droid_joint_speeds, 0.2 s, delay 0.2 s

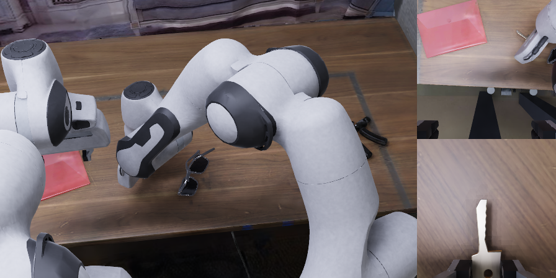R joints 28 38 8 -115 -6 152 30, 478 107 25, -3 2 -100, 81 -58 -3, 23. L joints 1 -38 1 -160 0 120 45, 323 259 297, -2 -1 -100, 4 -100 1, 78. Camera -350 52 1148, 63 -8 -78, -13 -99 0

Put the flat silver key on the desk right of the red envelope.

[0.00, 0.03, 0.00, 0.01, 0.00, 0.03, 0.00, 0.74, 0.00, 0.00, 0.00, 0.00, 0.00, 0.00, 0.00, 0.00]
